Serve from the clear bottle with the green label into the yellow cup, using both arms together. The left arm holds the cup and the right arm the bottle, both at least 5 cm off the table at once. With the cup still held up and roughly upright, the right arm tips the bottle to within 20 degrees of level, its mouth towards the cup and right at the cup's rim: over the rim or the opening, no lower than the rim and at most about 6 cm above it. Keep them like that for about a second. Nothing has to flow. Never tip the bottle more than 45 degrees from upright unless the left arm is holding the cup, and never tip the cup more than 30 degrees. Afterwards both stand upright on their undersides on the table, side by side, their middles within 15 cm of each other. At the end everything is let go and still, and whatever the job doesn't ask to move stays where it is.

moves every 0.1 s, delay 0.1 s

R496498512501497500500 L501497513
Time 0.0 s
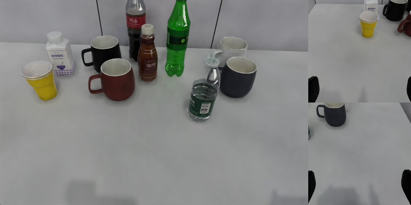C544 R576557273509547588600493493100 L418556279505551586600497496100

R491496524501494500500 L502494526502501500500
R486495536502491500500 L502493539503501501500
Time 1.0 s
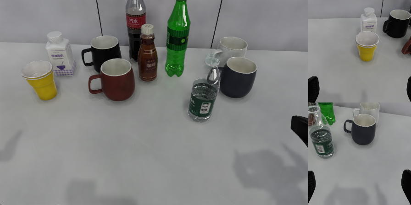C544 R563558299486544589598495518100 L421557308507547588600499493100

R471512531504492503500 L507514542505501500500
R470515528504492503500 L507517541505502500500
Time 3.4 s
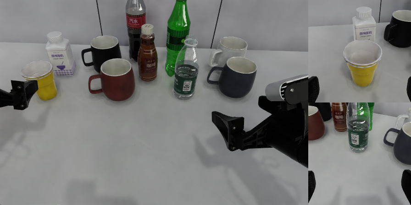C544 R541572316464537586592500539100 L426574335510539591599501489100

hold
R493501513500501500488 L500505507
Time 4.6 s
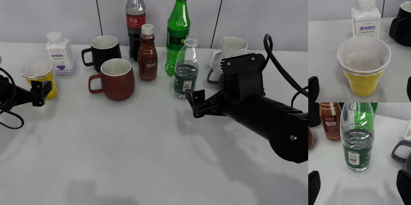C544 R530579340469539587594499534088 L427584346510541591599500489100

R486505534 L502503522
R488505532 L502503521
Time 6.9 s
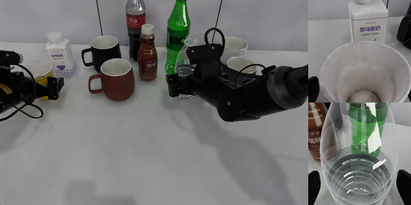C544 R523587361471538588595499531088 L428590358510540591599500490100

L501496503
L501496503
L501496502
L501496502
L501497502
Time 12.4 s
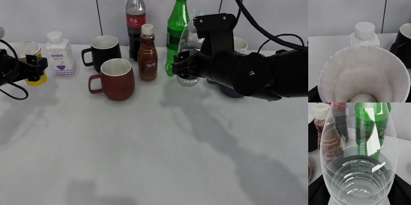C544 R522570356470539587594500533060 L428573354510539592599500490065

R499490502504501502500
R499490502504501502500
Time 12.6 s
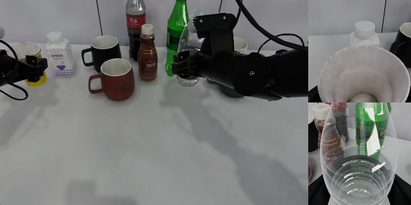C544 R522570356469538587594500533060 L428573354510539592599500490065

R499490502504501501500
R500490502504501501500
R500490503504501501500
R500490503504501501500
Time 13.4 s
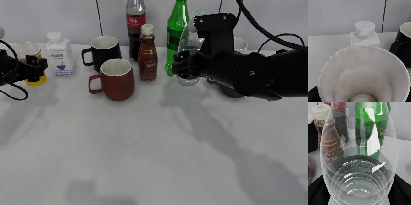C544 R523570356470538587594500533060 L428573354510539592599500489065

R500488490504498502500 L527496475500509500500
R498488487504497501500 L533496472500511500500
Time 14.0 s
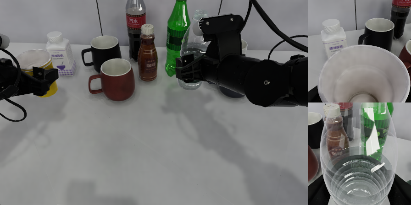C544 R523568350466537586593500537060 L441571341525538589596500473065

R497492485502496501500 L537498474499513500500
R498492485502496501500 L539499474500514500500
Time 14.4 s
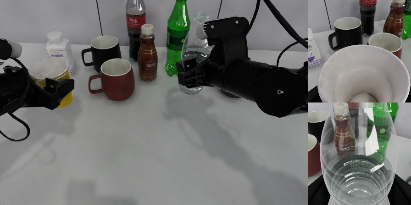C544 R523567344462537585591500541060 L455570331540539583590500456065

R498493485503496501500 L539499478500514500500
R497493485502496501500 L539499478499514500500
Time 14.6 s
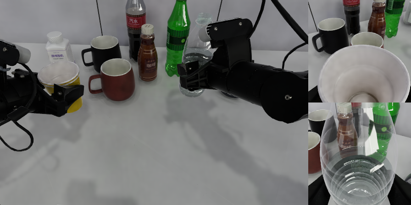C544 R523567341460537584590500543060 L462570327547539580586500449065

R496492485502496502500 L540500478499514500500
R497492485502496502500 L541499479500514500500
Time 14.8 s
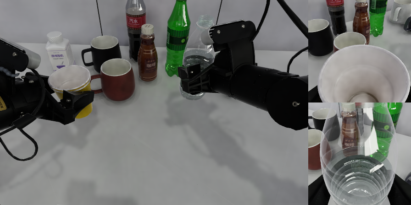C544 R523566339459537583589500545060 L468570323553540575582500442065

R497493484502496501500 L542497481500514499500
R497494484502496501500 L543498483500514499500
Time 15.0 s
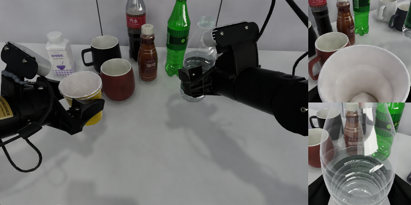C544 R523566337457537582589500546060 L472570320557540572578500437065

R497495484502496501500 L545498485500513499500
R497495485502497502500 L545498485500513499500
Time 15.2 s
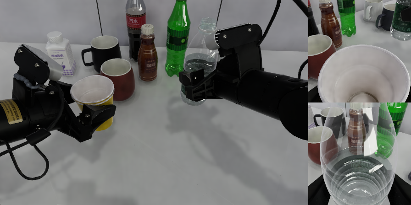C544 R523566334456537582588500548060 L479570317563540567573500432065

R497494485504496499500 L546497485501513499500
R497492485506495496500 L546497486501512499500
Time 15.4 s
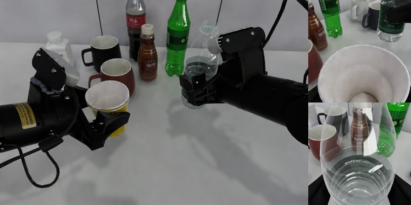C544 R522566332454537581587500549060 L485570314567541562567500426065

R498492489505495497500 L534497491501508498500
R498490493507495493500 L526496494501506498500
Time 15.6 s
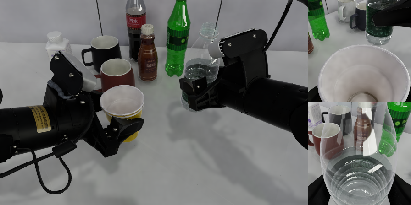C544 R522565329453537580586497552060 L492571311571541557563500422065

R497489494509494490500 L522496496501505498500
R497486496512492485500 L518495498502504498500
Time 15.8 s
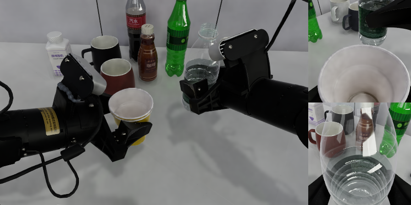C544 R522564328452537580584492554060 L495571310573541555560500420065

R497484499514491483500 L512496500501502498500
R496483502515491482500 L508496501
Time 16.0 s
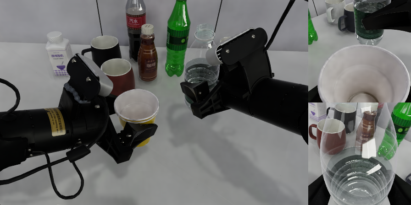C544 R522564327452537579580482557060 L497571309574541554559500419065

R495481503516491482500 L507495501
R494481504516491482500 L507495501
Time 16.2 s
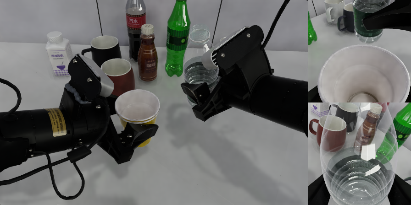C544 R522562327451538579574470560060 L497571309574541553558500419065

R494481504516491482500 L506496502
R493482504515491483500 L506496502
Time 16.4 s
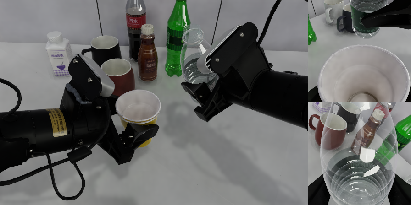C544 R521561327451537579566457561060 L497571309574541553558500419065

R493483505515491483500 L505496502
R492483505515491483500 L505496502
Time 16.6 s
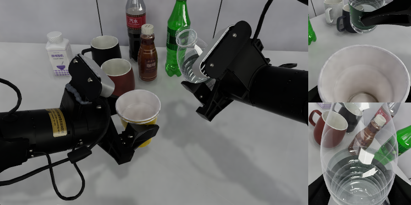C544 R521559328451537579557446562060 L497571309574541553558500419065

R491484505516491483500 L505496502
R490486505516490482500 L505496502
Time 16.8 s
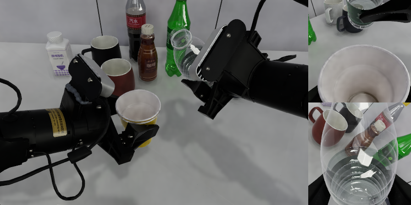C544 R520558328450537579548437560060 L497571309574541553558500419065

R490488506515490482500 L505496502
R490490507514491483500 L505496502
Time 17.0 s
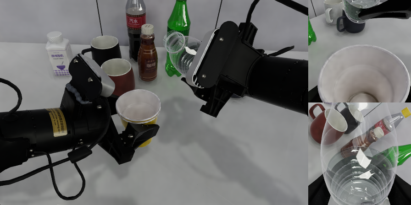C544 R519556329450536579537427557060 L497571309574541553558500419065

R489492507514491482500 L504497502
R488493507515490482500 L502498501
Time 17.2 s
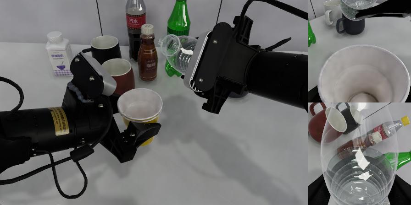C544 R518555329449536578523418553060 L498570309575540553558500419065

R487493507515490482500
R487494508514491483500
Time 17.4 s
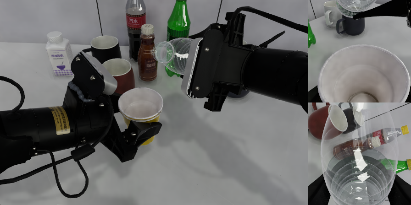C544 R517554330449536578514414549060 L498570309575540553558500419065

R486494508514491483500
R489495506511493488500
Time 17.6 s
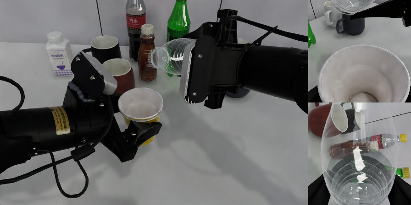C544 R515554331448536577498409541060 L498570309575540553558500419065

R490496506509494491500
R490496506509494491500
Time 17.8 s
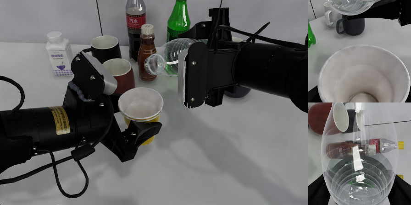C544 R514554331448536577493408539060 L498570309575540553558500419065

R489495507510494490500
R489495507510494490500
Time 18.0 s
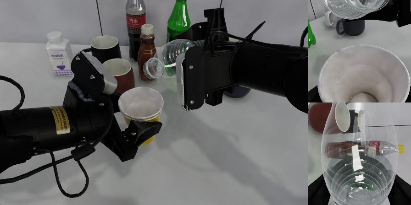C544 R513554332447537576486407535060 L498570309575539553558500419065

R488495507510494490500
R491495506507496495500
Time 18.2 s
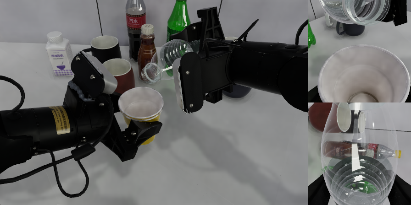C544 R512555333447537576478407530060 L498570309575539553558500419065

R493495504505498498500
R495494503
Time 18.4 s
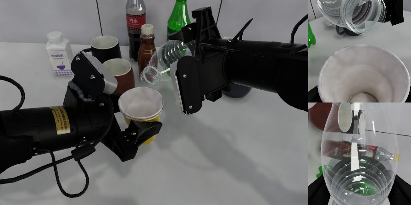C544 R512555333447537576473407527060 L498570309575539553558500419065

R495494503503500502500
R495494503502500503500
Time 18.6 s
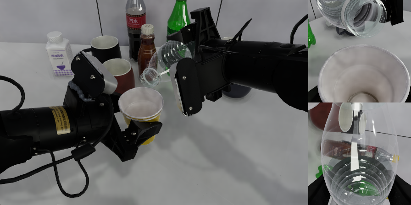C544 R511555333447537576471408525060 L498570309575539553558500419065

R495494503501500503500
R495494503501500503500
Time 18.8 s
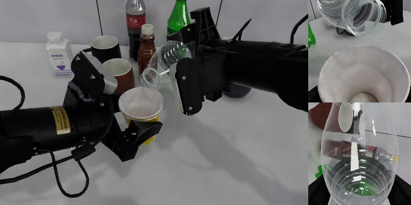C544 R511555333447537576472408526060 L498570309575539553558500419065

R495494503501500503500
R496494503502500503500
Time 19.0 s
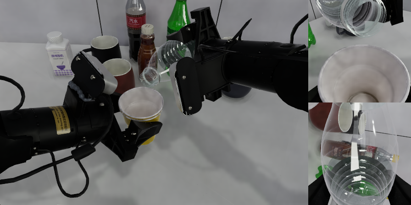C544 R511555333447537576472407526060 L498570309575539553558500419065

R496495503502500503500
R496495503
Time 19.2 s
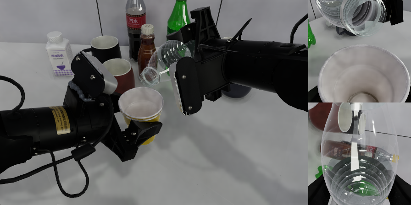C544 R511555333447537576472407526060 L498570309575539553558500419065

R496494503
R496495503
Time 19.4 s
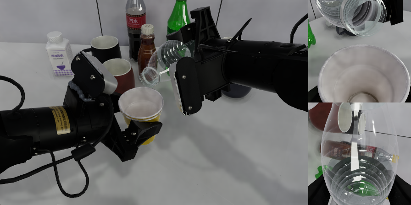C544 R511555333446537576472407526060 L498570309575539553558500419065

R495495503
R495495503
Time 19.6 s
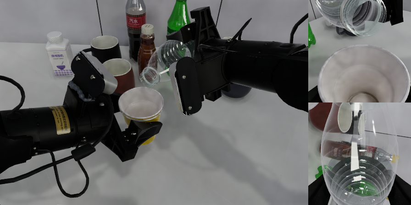C544 R511555333446537576472407526060 L498570309575539553558500419065

R496495503
R496495503
R496495503
R496495503
R499495502498502506500
R501495500495505511500
R504496498491507516500
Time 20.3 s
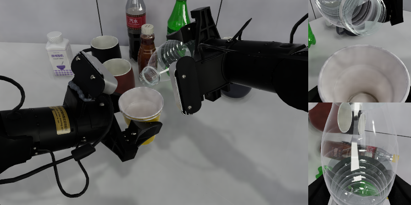C544 R511555333446537576474407527060 L498570309575539553558500419065

R507496496489509519500
R508497495487510521500
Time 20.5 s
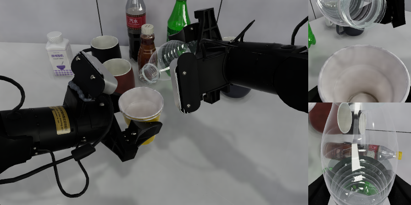C544 R512555332447537576485408535060 L498570309575539553558500419065

R510497496488510521500
R510499497487511522500
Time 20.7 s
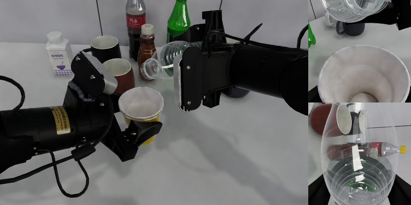C544 R514556331447538576496409542060 L498570309575539553558500419065

R510500497487511523500
R508501498488511522500
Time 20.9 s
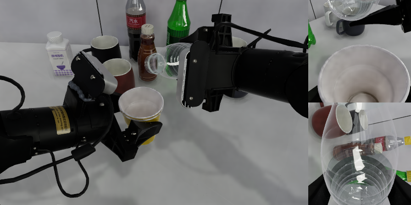C544 R515557330448538576505412548060 L498570309575539553558500419065

R508500498488511522500
R507500499489511522500
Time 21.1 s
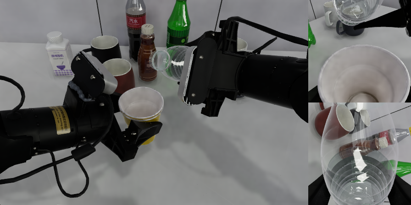C544 R516558329448539576517417554060 L498570309575539553558500419065

R507500500489512523500
R506501500489512523500
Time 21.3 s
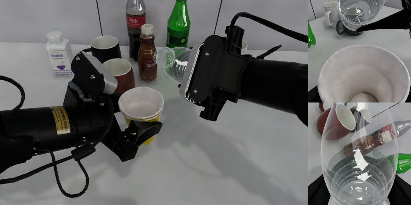C544 R517560328449540576528424559060 L498570309575539553558500419065

R506502501489512523500
R506504501489511524500
